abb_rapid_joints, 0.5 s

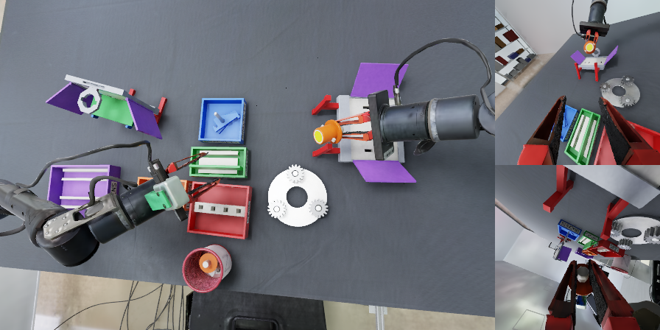R joints 23 115 -82 46 -47 73, 429 -281 162, 10 81 -58, -91 -16 -38, 15. L joints -14 149 -39 81 61 -39, 354 -45 213, 49 -76 -42, -86 -36 -35, 45. Camera 297 -210 676, 13 19 -97, 1 -98 -19
T_ROB_R: MoveAbsJ [22.8,114.7,-82.1,45.6,-47.2,72.8], vmax, fine, tool0;
T_ROB_R: g_MoveTo 14.9;
T_ROB_L: MoveAbsJ [-14.4,148.6,-38.5,81.2,60.9,-39.3], vmax, fine, tool0;
T_ROB_L: g_MoveTo 44.9;

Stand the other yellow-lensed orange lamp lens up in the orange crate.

T_ROB_R: MoveAbsJ [21.5,130.7,-81.3,50.0,-47.4,72.9], vmax, fine, tool0;
T_ROB_R: g_MoveTo 0.0;
T_ROB_L: g_MoveTo 46.1;
